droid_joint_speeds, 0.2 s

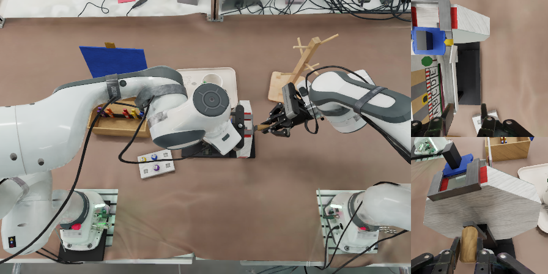R joints 0 -22 36 -157 79 129 -109, 282 -181 205, -12 67 -73, 98 -1 -17, 23. L joints -80 -3 11 -121 7 120 19, 212 32 285, 12 1 -99, -99 3 -12, 38. Camera -43 27 1046, 32 1 -95, 0 -100 -1

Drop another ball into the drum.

[0.00, 0.00, 0.00, 0.00, 0.00, 0.00, 0.00, 1.00, 0.02, -0.21, 0.02, -0.42, 0.03, 0.19, 0.02, 0.56]
